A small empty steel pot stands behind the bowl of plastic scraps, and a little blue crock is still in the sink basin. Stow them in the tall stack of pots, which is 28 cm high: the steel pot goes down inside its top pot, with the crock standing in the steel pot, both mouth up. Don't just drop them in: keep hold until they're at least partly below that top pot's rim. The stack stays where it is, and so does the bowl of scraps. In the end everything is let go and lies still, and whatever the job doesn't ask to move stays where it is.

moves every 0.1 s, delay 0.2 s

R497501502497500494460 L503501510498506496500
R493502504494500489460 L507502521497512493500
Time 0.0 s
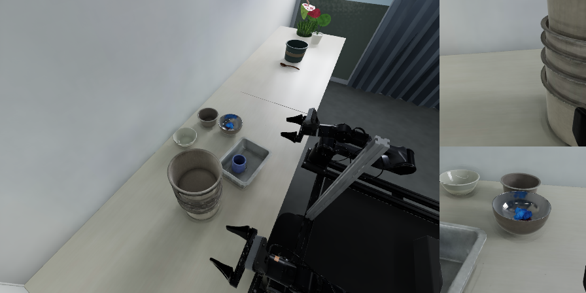C550 R578664416414526544544496589100 L501662287412519544547511588100

R488502507492501484460 L511502530495517490500
R485501509491501483473 L514501534494520490500
R481501512491501482486 L517501536493521489500
R478502514491501481500 L519501537493521490500
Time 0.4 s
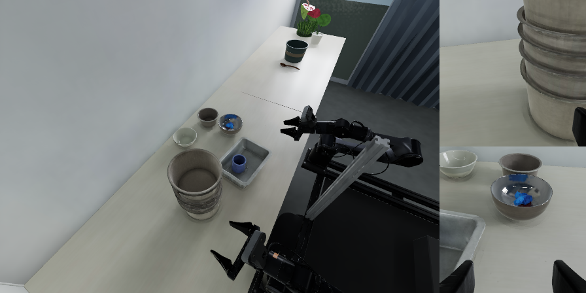C550 R576665417419540542545497589049 L503663293420527554558511581100

R471504517490501481500 L521502537492521490500
R467506521490502481500 L523502537492521490500
R464506524491503484500 L523502534492519491500
R464506525492503486500 L522502531492517493500
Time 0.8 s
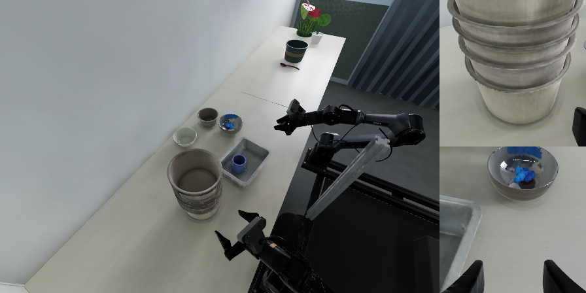C550 R568666422430561537545497589040 L509664304439541568577509564100

R468506523494503488500 L520502526493514494500
R468506524495503490500 L519502524493513495500
R467509525495503491500 L520502525492513495500
R468506525496502493500 L519502524492512495500
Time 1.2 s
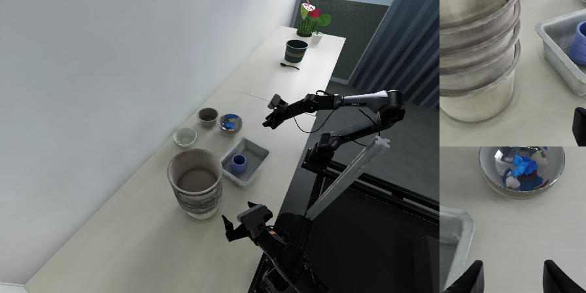C550 R556668429442574533547498588040 L516665314457551574588507546100

R468506526497502494500 L520503526491512495500
R467506526497503494500 L521504528491513495500
R468506524497503495500 L520504527491512496500
R468506525497503496500 L520505531489512496500
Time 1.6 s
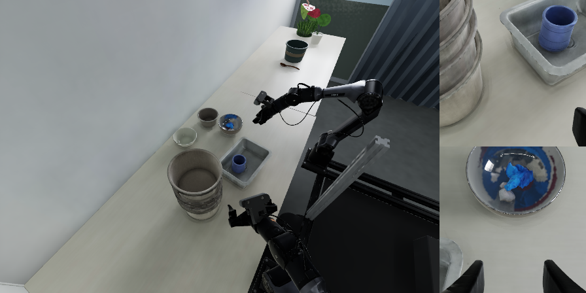C550 R544671438449581530549498587040 L523667323473561574595505531100

R468507527498503497500 L520507536488511495500
R470507527499503497500 L518507536488509495500
R471507526499503498500 L513508538488506495500
R471506526499502498500 L509510540488504495500
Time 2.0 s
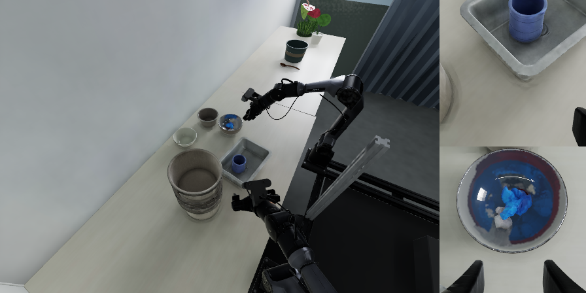C550 R534672444452583529551499586040 L528669332483570569598505519100

R471506527499502498500 L507510542488503495500
R480505520 L506507531492502496500
R481505520500502499500 L503507530493501497500
R478505521500502500500 L500509533493500497500
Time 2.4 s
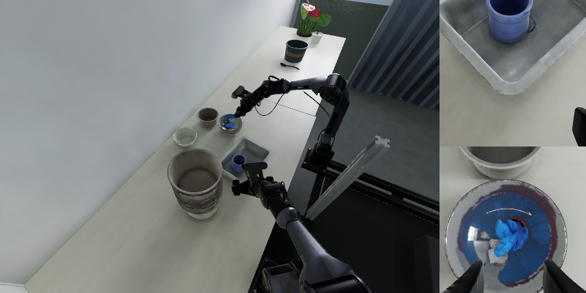C550 R523674452454584530553499585040 L530673345490580559599502514100

R473505526500503500500 L498511540492499497500
R481504521 L500508530494499498500
R481505521500503500500 L500508530495499498500
R479505523501502500500 L498509533495498498500
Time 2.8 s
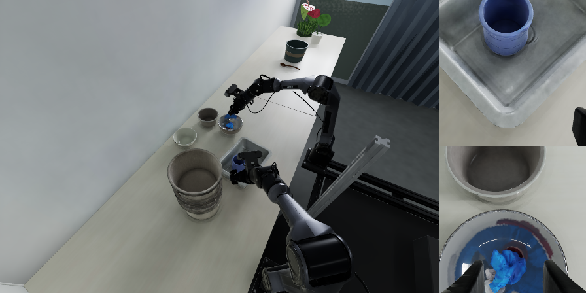C550 R515676458454584530554499584040 L529676356492584553599501514100

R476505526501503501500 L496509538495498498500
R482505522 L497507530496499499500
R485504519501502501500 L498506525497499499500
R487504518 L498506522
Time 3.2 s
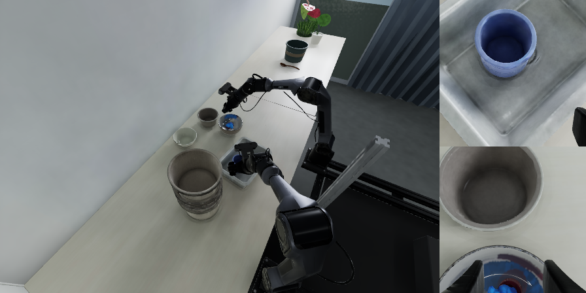C550 R507678465453583532556500583040 L527679368493587548599499517100

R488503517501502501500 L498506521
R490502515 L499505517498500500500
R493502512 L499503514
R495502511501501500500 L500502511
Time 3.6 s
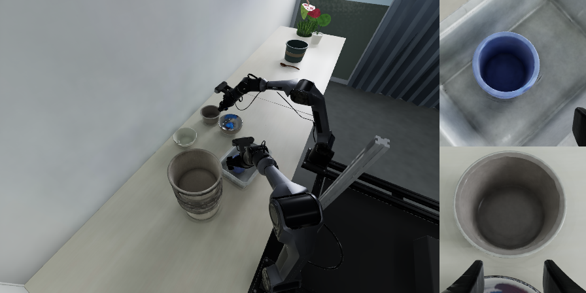C550 R502679469453582533556500583040 L526681374493588547598499517100

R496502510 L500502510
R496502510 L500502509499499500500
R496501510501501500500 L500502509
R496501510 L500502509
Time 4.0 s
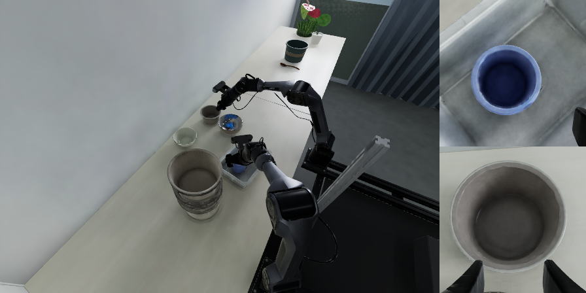C550 R500679471452581533557500582040 L525682378493588546598499518100

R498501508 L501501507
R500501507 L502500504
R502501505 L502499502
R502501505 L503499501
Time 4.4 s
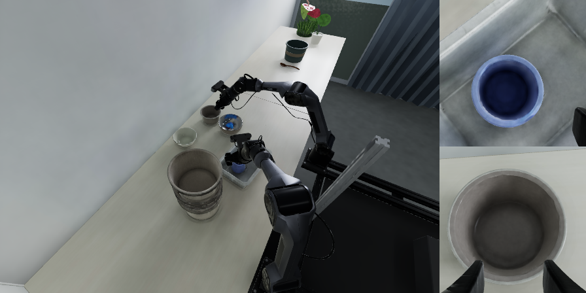C550 R498679473452581533557500582040 L525683380492589546598499519100

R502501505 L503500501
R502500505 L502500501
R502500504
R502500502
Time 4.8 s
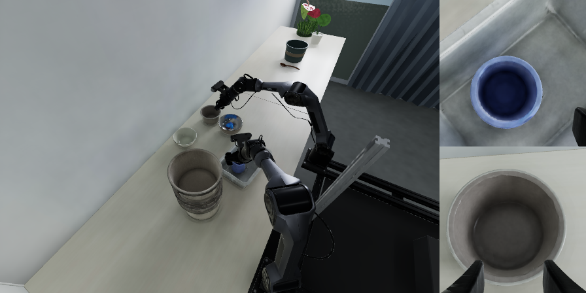C550 R498680473452581534557500582040 L525683381492589545598499519100

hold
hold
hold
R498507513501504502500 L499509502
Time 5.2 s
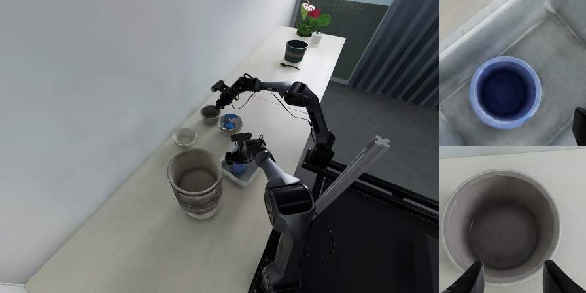C550 R498680474453581534558499582040 L525683381492589545598499518100

R496515526503506503500 L499517503
R494517531503507504500 L498520504
R493519531504506504500 L498520507
R491517527503505505500 L497519508
R490514523503504505500 L497517509
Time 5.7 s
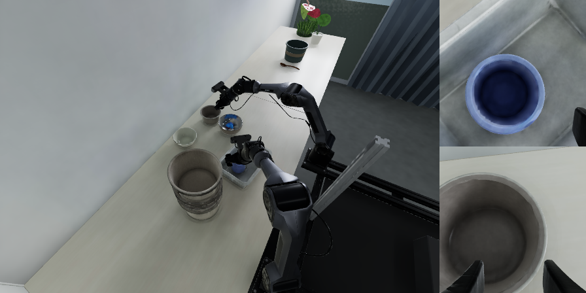C550 R498685481454580538562499578040 L525687381493589544598499518100

R491509518503503504500 L497512507
R492508513502502503500 L497509507
R492507509502501502500 L497507508
R492506506 L497506508
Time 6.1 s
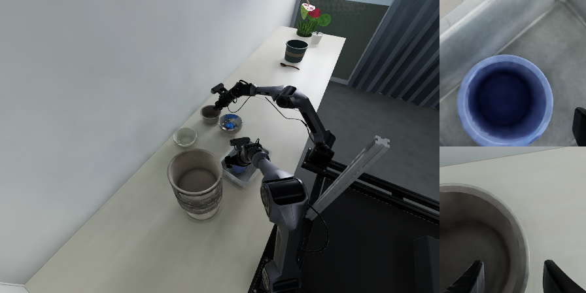C550 R497692487454579542566499575040 L525693383493590543598499518100

R493506505 L497505508
R494505504 L497504507
R493504504 L497503507
R493504504 L497503507
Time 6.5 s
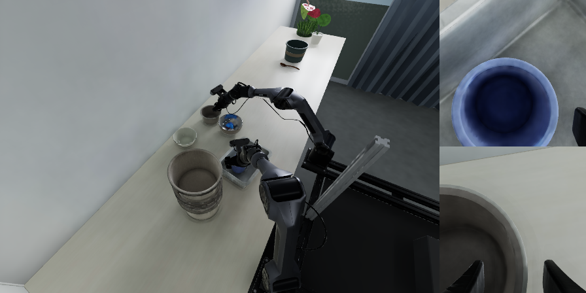C550 R496695489455578542567498574040 L525696384493590543598499518100

R494503504 L497503507
R495500503 L497501506
R496498502 L497499505
R496496502 L497497504
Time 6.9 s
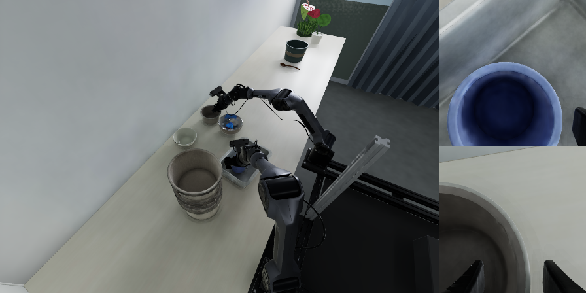C550 R495698490455578542567498574040 L525698385493590543598499518100

R496496502502500503500 L497497504
R496496502 L497498504
R496497502 L497497504
R498498501 L498498503
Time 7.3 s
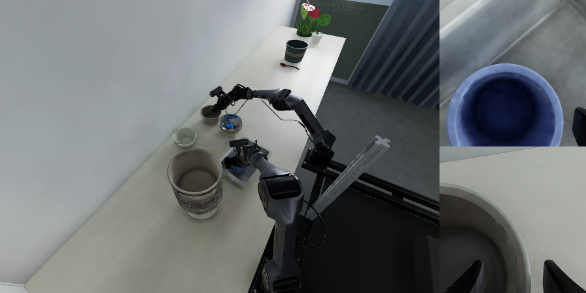C550 R494698490454578543567499574040 L525698385493590543598499518100

L498499501
hold
hold
hold
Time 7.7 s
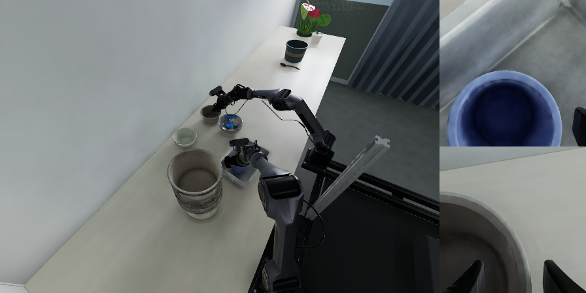C550 R494697491453577544567499574040 L525697386493589545598499518100

hold
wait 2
R500499499500500500460 L500500499499500500460
R500499500500500500460 L500500499499500500460
R500499500500500500475 L500500499499500500460
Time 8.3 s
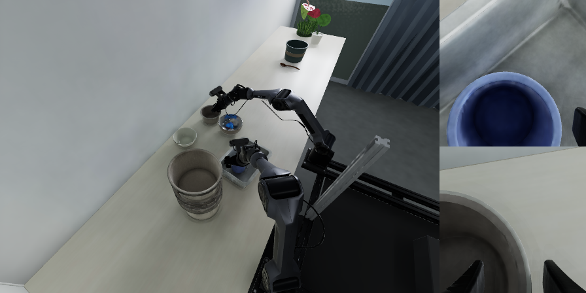C550 R494697490453577544567499574033 L525697387492589545598499518093

R500499500500500500494 L500500499499500500460
R500500500500500500494 L500500499499500499460
R500500500500500500494 L500500499499500500460
hold
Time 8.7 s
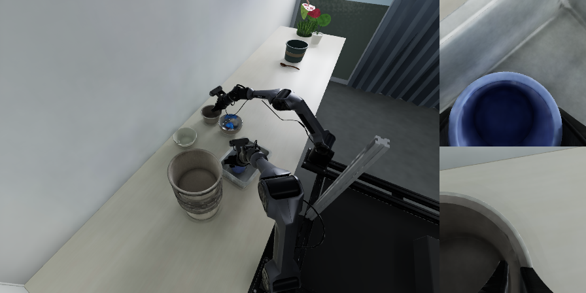C550 R494697490453577544567499574007 L524697387492589545598499518066

hold
hold
hold
R500479500 L500484500
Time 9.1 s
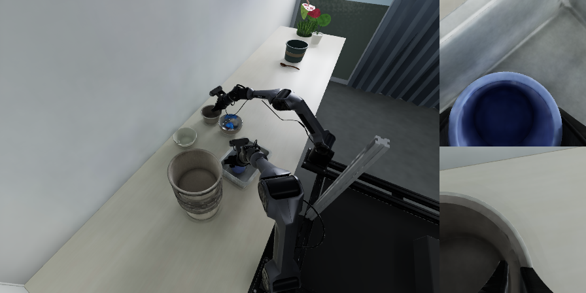C550 R494697490453577544567499574007 L524697386492589545598499518066

R500457500 L500469500
R499437496500499500494 L500453501
R497422492500498502494 L500439504503500500490
R493422477501495504494 L500434501505500500490
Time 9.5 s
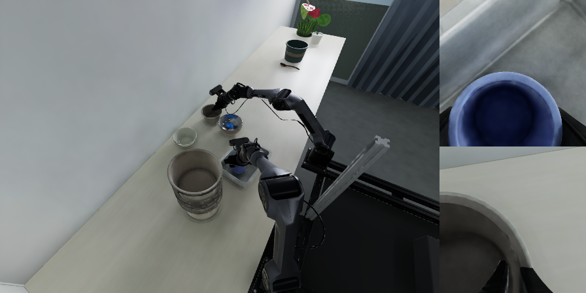C550 R494691491455578543567497574007 L524693385493591541598499518066

R491430463501493505494 L501435496505500500490
R489443449502490506494 L503441485504500500490
R485453436502487506494 L504446477504500500490
R483459432502486507494 L506449470506499500490
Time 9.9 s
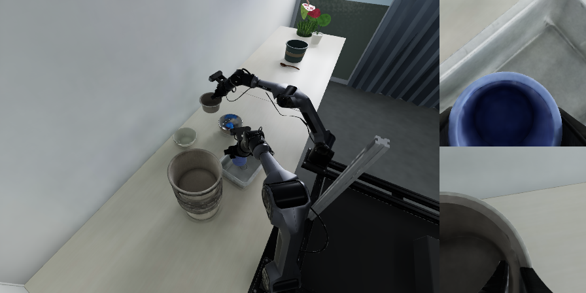C550 R494670486451576543564498576007 L524677384492590542598500519066

R482459433502487508494 L506452466506499501490
R482456435502487509494 L506456463507499501490
R483454436502487509494 L505457463507499501490
R484454436503487509494 L504457463509499501490
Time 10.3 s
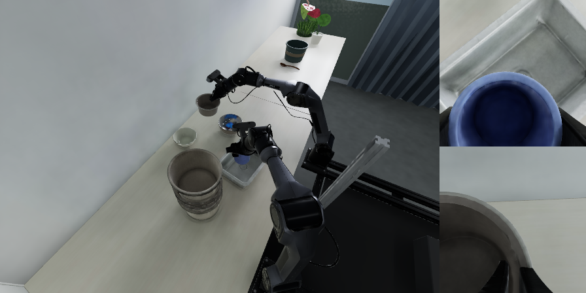C550 R488657462441572536551500586007 L526660373491588546598500519066

R485455436503487509494 L503456463509499501490
R486455436503487509494 L502456463510499502490
R486456435502487509494 L502457463511498502490
R486455435502487508494 L500458463512497502490
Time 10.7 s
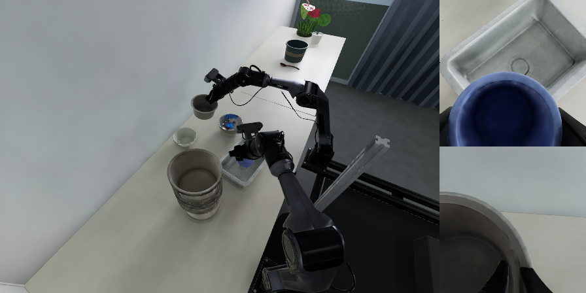C550 R485646446432567530541501591007 L527648362490585552598499520066

R486455435502487508494 L497458463512496502490
R489459442502489507494 L494463467511496502490
R492462450502490507494 L492468471510495503490
R494466456502491506494 L492472475510495503490
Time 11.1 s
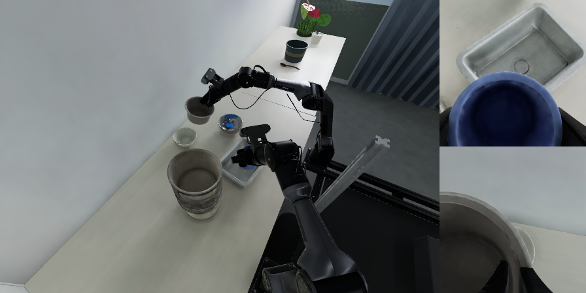C550 R480634425424562521528501596007 L527635349487579560597499523066

R496474471501494504494 L494480484508497502490
R497474470501494504494 L492480484508496502490
R496475466502494504494 L490479482508495502490
R494475460502492504494 L489476478509493502490
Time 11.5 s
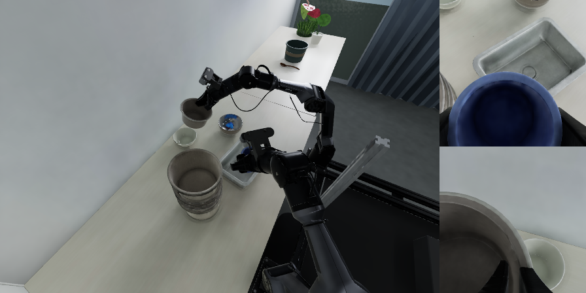C550 R477625411419557514518502598007 L525627341481573565596499528066

R495482467501494503494 L492481483507495502490
R496487466501493502494 L490482483507494502490
R496490462501493502494 L486481482507492503490
R496489457501492502494 L483478478508491503490
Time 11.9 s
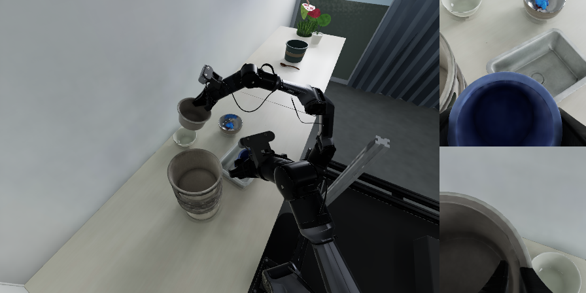C550 R476619401416554510512500599007 L522622335477570568594499533066

R497491466501493502494 L488482484507493503490
R499493463500493501494 L488482484507493503490
R500495460500492501494 L487481483508492503490
R501497455500491501494 L484479479508490503490
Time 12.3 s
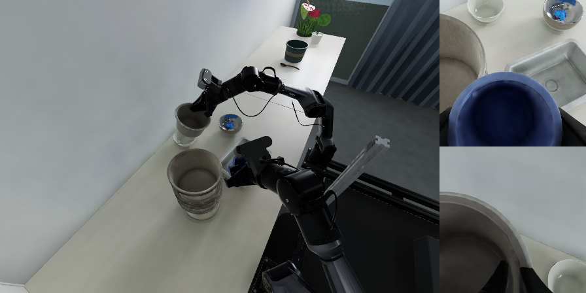C550 R475616390415553504504500600007 L517619328469566568591499542066

R501498464500493501494 L488482485507493503490
R501498462500493501494 L489483486506493503490
R501499459500492501494 L488482485507492504490
R502499458500492501494 L487480482507491504490
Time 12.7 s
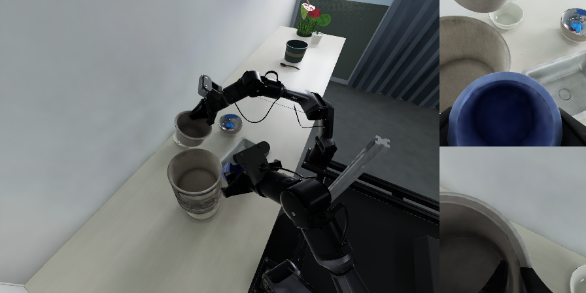C550 R476616378415553497496500600006 L513615322461563567586499551066

R502499465500493501494 L490482486507493504490
R502498468500494501494 L491483488506493504490
R501498472500495501494 L492485490505494504490
R501498475500495501494 L492486490505494503490
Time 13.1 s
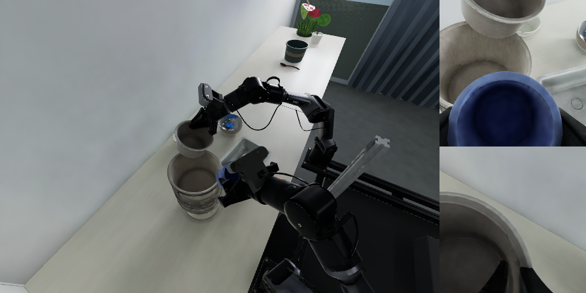C550 R476617367416553490488499599006 L509612317454560565581499558066

R501498478500496501494 L494486491505495503490
R501498481500496501494 L495486493505496503490
R501498484500497501494 L497487495505497503490
R501498486 L496488496505498503490
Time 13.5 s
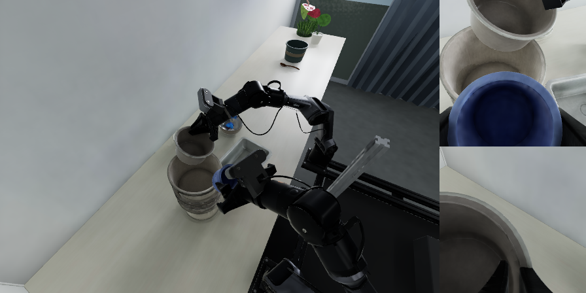C550 R477617360416552487484499599006 L507611313449559563577499563066

R500498486500497501494 L496488496505498504490
R500498486 L496488497504498504490
R501498486 L499488499504499503490
R501498489 L499489500504500503490
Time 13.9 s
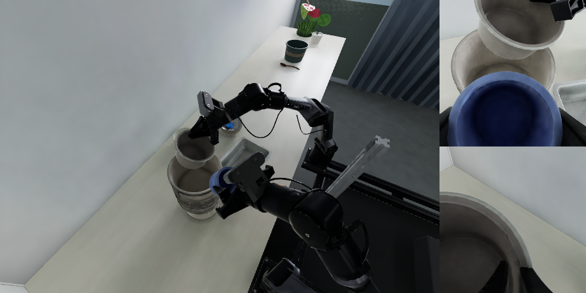C550 R477617357416552485482499598006 L505610311446558561575499567066

R501497492 L499489500504500503490
R500497495 L500490502504501503490
R500497496 L501490502504501503490
R500497496 L501490503504501503490
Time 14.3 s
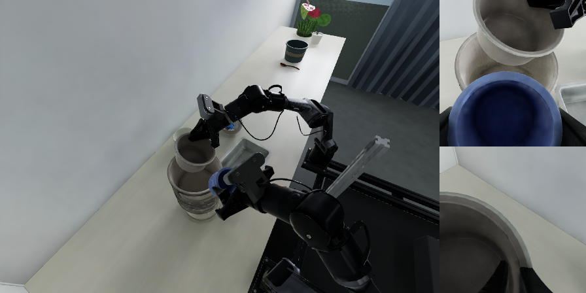C550 R477617354416552484480498598006 L505610310445558560574499568066

R500497496 L501490502504501503490
R500498497 L501491503504501502490
L500492502503501502490
L499494502
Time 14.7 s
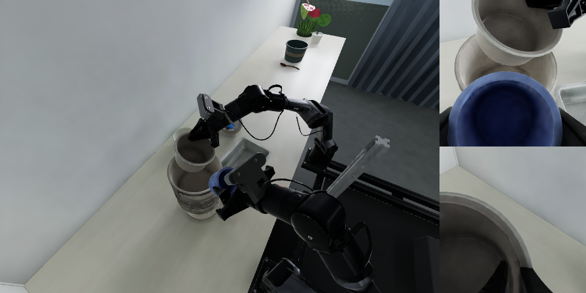C550 R477616354416552484481498598006 L505609310445557561574499567066

L500497502
hold
hold
hold
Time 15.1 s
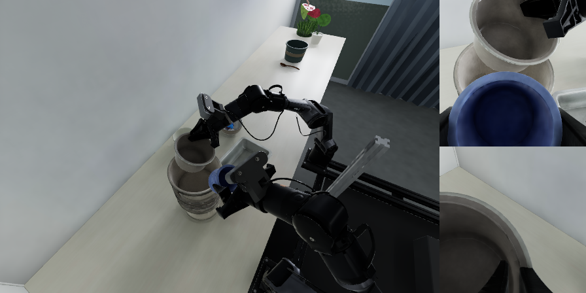C550 R477616354416552484481499598006 L505607311444554563574499567066

R498514497503498497494
R496527493506496494494
R495538490508495492494
R495543489510495491494
R496542490509495491494
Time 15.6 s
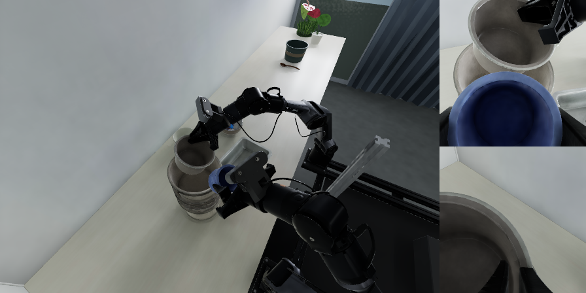C550 R476621353418555484479497598006 L505607311444554563574499567066

R497538493509496491494
R499524497507497494494
R500520499506498495494
R500518499506498496494
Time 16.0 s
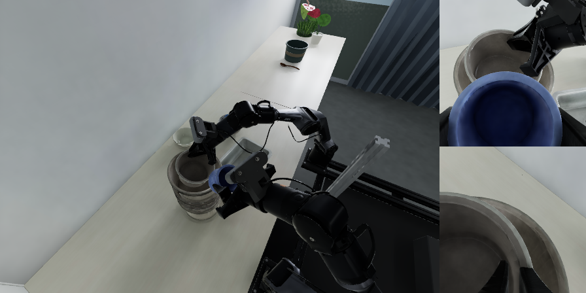C550 R475636349426565486473490596006 L505607311444554563574499567066

R499518499505498496494
R500513499504498497494
R500512499504498497494
R500510500504499497494
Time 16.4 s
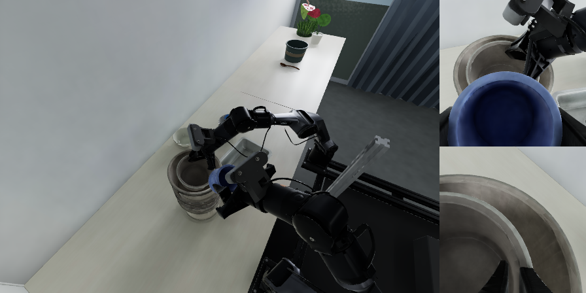C550 R474641349429569488471487595006 L505607311444554563575499567066

R500510500503499497494
R501510500503499497494
R501510500503498497494
R501510499503498498494
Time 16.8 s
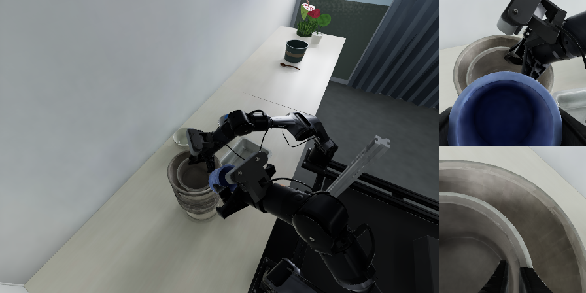C550 R474644349431571489471485594006 L505607311444554563575499567066

R501509499503498498494
R501507499502499498494
R500504500
R500502501
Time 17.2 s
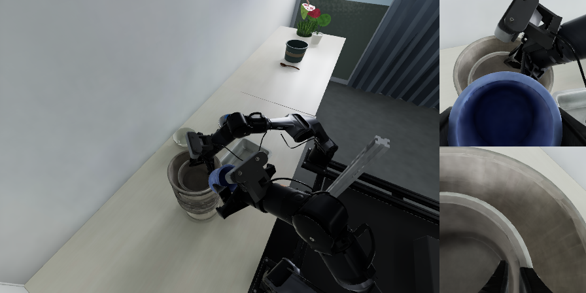C550 R474647348432573490469484594006 L505607311444554563575499567066

hold
hold
hold
hold
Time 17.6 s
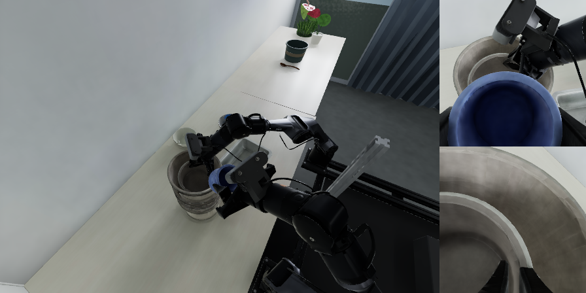C550 R474648348433574490469484594006 L505607311444554563575499567066

hold
hold
hold
hold
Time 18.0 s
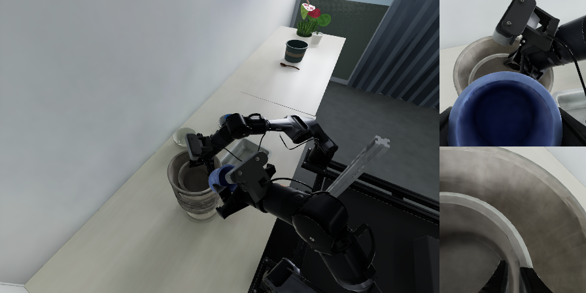C550 R474648348433574491468483593006 L505607311444554563575499567066

R500500500500500501516
R500500500500500501516
R500499500500500501512
R500498500
hold
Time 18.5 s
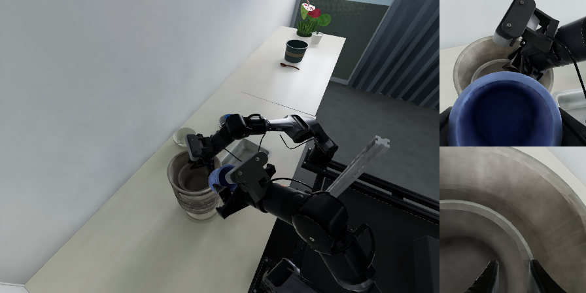C550 R474648348433574491468483593020 L505607311444554563575499567066

hold
hold
hold
hold
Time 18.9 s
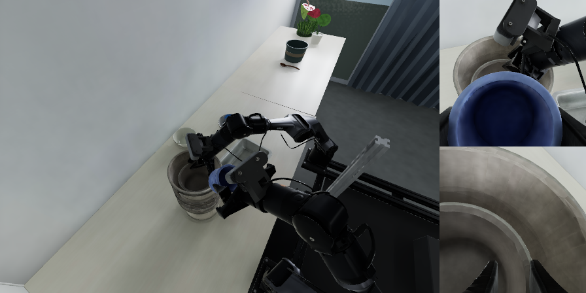C550 R474648348433573491468483593021 L505607311444554563575499567066

hold
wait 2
R506486505 L498501501
R511474509 L497501503
R515467511 L496502504
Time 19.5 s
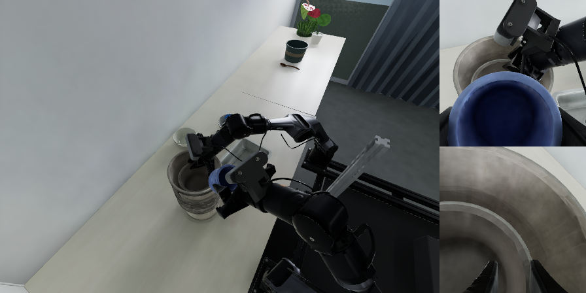C550 R475647349433573491468483593021 L505607311444554563575499567066

R522470519499502500500 L489505512498500498490
R526478528498504501500 L483508519497500496490
R526485533498506501500 L478511525495500495490
R523491535497508503500 L475513529494500495490
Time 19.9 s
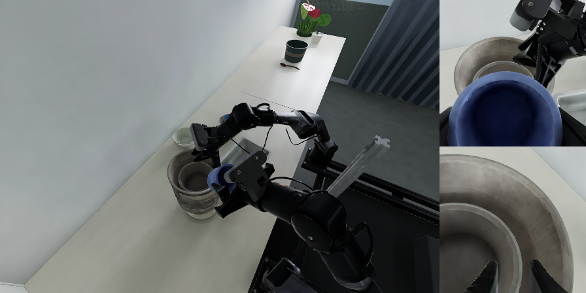C550 R480638352432573491469482594021 L504607312444555562574499567066

R523496536497508503500 L472513531494500495490
R524499538497509504500 L471514532494500495490
R515499528497507503500 L478511524496500496490
R516499528497507504500 L479512523496500495490
